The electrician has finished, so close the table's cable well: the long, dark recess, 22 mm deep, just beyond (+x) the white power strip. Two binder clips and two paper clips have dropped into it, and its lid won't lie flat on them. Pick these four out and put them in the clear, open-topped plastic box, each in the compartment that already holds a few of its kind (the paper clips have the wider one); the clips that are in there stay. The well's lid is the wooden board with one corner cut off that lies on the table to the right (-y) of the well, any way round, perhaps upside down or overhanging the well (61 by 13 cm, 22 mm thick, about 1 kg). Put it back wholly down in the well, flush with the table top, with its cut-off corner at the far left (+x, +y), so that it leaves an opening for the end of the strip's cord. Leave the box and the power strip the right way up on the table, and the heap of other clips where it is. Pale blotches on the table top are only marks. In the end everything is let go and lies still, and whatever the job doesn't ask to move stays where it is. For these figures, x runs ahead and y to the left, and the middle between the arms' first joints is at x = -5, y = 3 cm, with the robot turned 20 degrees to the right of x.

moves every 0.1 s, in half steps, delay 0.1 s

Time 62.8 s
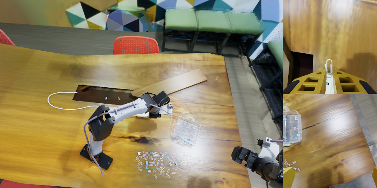C560 R612669269520589540589500454094 L529720343527593523495525403006

L560510466497508499494
L578510458497512499494
L558512465496508499494
L556514468496508499494
L560512466496508499494
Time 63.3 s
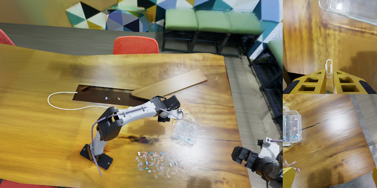C560 R612669269520589540589500454094 L541720337530593521488525404006

L578512456496512499494
L556516459496510499494
L556520461494510500494
L563520461494510502494
L578524456494512500494
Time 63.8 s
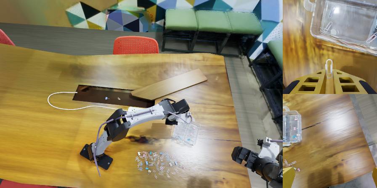C560 R612669269520589540589500454094 L553720332532593518482525405006

L568550451491512505494
L551568457491510510494
L535574467489508512494
L522554478493504509494
L511546483494502508494
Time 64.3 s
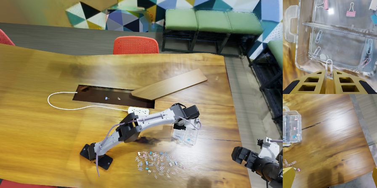C560 R612669269520589540589500454094 L565729326529595513474521406006

L505540485494502506494
L501544485494502508494
L499548485494502508494
L499544485494502508494
L499540485494502508494
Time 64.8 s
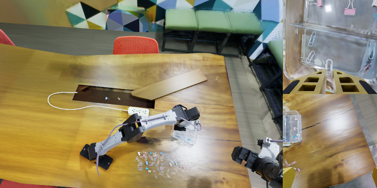C560 R612669269520589540589500454094 L565734325526596511473518405006

L499538485496502508494
L499538485496502506494
L499538485496502506494
L499536485496502506494
L499536485496502506494
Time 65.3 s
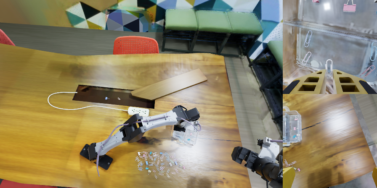C560 R612669269520589540589500454094 L565737325524596511473517405006

L499532485496502506494
L502526487495502504494
L502524487
L502522487
L502520487
